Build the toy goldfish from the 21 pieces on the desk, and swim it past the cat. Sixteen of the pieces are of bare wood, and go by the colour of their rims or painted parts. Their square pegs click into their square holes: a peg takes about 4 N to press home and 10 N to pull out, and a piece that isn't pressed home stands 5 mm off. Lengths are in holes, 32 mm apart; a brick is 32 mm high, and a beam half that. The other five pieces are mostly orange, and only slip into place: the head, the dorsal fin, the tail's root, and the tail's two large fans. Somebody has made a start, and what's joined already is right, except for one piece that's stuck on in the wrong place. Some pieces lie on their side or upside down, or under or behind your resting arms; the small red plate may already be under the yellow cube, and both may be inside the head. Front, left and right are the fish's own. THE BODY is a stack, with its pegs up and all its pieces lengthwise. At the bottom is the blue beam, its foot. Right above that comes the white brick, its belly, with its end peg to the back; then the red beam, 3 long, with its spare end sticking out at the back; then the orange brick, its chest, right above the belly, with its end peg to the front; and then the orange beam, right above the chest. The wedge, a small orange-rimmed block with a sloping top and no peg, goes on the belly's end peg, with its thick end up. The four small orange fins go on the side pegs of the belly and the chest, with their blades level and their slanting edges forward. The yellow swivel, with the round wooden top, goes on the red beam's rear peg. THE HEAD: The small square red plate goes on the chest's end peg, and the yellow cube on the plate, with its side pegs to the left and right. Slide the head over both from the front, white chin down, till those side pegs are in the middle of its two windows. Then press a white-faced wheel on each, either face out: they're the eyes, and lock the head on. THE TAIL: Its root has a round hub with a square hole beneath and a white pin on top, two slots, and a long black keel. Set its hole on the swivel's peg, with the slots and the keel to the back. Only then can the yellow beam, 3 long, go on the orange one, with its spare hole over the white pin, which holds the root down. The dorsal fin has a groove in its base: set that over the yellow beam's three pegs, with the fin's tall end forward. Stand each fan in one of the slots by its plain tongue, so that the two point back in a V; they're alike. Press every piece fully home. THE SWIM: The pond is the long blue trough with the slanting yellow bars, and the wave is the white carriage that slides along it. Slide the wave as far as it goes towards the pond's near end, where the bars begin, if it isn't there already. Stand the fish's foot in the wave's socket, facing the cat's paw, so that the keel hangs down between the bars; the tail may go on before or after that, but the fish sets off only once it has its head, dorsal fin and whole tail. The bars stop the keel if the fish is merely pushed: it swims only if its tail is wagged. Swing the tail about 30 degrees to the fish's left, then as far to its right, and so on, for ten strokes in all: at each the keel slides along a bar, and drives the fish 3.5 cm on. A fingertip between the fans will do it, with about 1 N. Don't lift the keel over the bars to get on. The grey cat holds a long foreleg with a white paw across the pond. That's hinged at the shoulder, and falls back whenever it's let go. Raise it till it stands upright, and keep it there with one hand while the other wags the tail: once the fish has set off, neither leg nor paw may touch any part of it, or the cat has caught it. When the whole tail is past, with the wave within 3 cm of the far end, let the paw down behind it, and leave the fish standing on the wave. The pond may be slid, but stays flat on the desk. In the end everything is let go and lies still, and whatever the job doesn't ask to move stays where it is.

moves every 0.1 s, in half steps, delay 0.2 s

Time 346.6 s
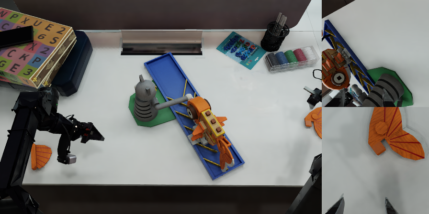C562 R627702352504599511574504433040 L450692327567574497431563534036

R525534520508510496500
R530540528510510495500
R528532523508508496500
R522528516508506496500
R514526514507504498500
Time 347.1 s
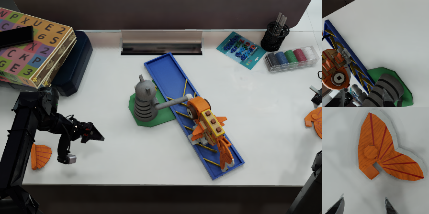C562 R635709357506599514568506427040 L450692327567574497431563534036

R510518512508504496500
R509510512508502496500
R507508509505502498500
R508506507505502498500
R508508507505502498500
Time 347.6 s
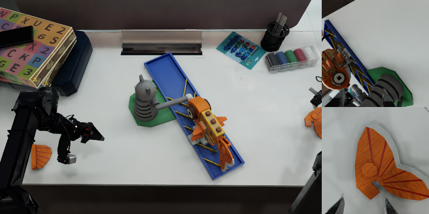C562 R638716360509598518567507426040 L450692327567574497431563534036

R509508505505504498500
R507502505
R504498501
R502494501
R501494498
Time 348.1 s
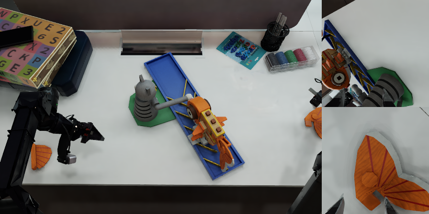C562 R639718361511597520566508425040 L450692327567574497431563534036

R501494498
R501496498
hold
hold
hold
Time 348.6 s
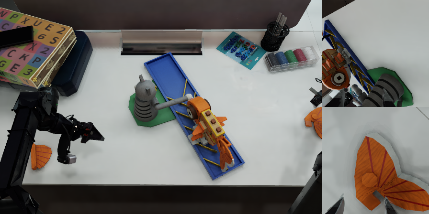C562 R639718361511597521566509425040 L450692327567574497431563534036

R497516501499500496500
R497532501497500490500
R501526504499500491500
R501520509
R505520510
R506522506
R506524506
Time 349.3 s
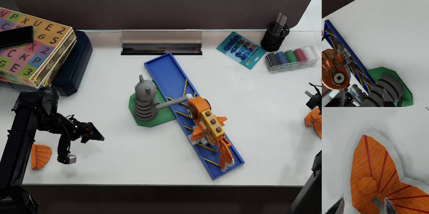C562 R639723361515597520566505425040 L450692327567574497431563534036

R503520503
R504520501
R504520501
R503526503
R503526503
